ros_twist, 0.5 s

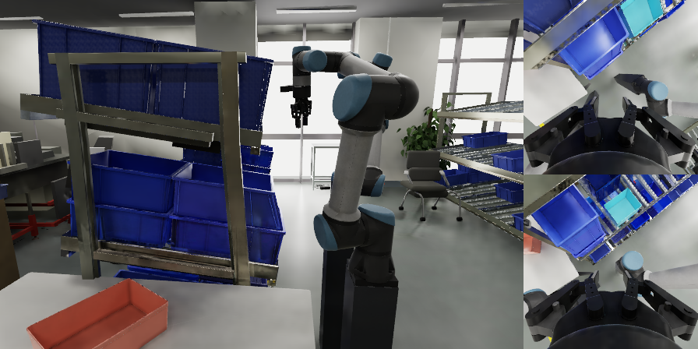R -5 -166 655, 35 -16 -92, -56 -83 -7, 50. L 236 -41 652, -4 -14 -99, -56 -82 14, 50. Camera 304 1259 718, 8 -97 -22, -100 -8 0

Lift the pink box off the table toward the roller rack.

right_twist: {linear: {x: 0.000, y: 0.000, z: 0.000}, angular: {x: 0.00, y: 0.00, z: 0.00}}
right_gripper: {position: 0.050}
left_twist: {linear: {x: -0.091, y: 0.257, z: -0.116}, angular: {x: 0.13, y: 0.81, z: 0.06}}
left_gripper: {position: 0.050}
